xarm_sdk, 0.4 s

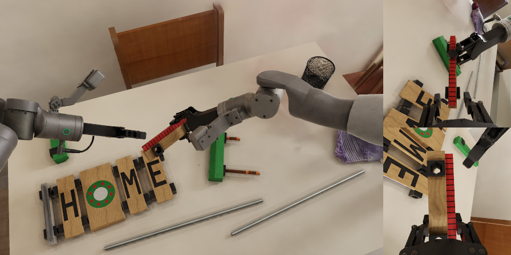R 521 -85 136, 33 72 -61, 67 27 69, 41. L 517 24 177, -8 -83 -56, -61 -40 68, 40. Camera 121 20 811, 50 -18 -85, -33 -94 0
right.set_servo_cartesian([521.4, -84.8, 136.3, 131.4, -23.3, 136.2])
right.set_gripper_position(480)
left.set_servo_cartesian([516.8, 23.9, 176.5, 129.2, -28.2, -26.4])
left.set_gripper_position(465)

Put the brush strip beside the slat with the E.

right.set_servo_cartesian([518.6, -71.4, 140.0, 131.1, -22.4, 138.4])
right.set_gripper_position(0)
left.set_servo_cartesian([518.3, 20.2, 177.0, 127.9, -28.0, -26.6])
left.set_gripper_position(476)
